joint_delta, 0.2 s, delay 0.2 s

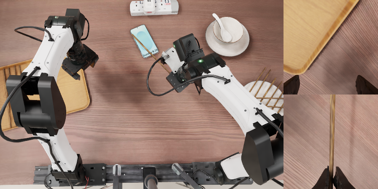R joints 23 93 66 -45 -5 -17, 319 -95 104, 25 19 -95, 64 -77 1, 4. L joints -5 116 93 -74 1 -52, 358 230 88, -12 0 -99, 75 -66 -9, 66. Camera 16 18 889, 30 1 -95, -1 -100 -1

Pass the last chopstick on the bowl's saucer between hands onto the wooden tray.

R594538528508471446496 L430489571475505350509
